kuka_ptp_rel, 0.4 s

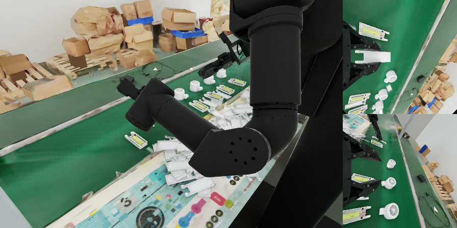R joints 17 -36 4 -133 -82 45 -22, 380 -96 142, 59 57 -57, 24 -80 -56, 60. L joints 22 29 19 -123 79 60 21, 379 277 75, 63 -31 -72, 10 -88 47, 37. Camera -175 687 556, 58 -59 -57, -71 -70 0

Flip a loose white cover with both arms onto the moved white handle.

R: PTP_REL {A1 5.04, A2 -6.00, A3 -0.98, A4 -7.73, A5 18.36, A6 -0.09, A7 -0.44}
R: GRIP(60.4)
L: PTP_REL {A1 2.42, A2 5.59, A3 -5.78, A4 -4.81, A5 -16.30, A6 -2.85, A7 3.86}
L: GRIP(22.3)
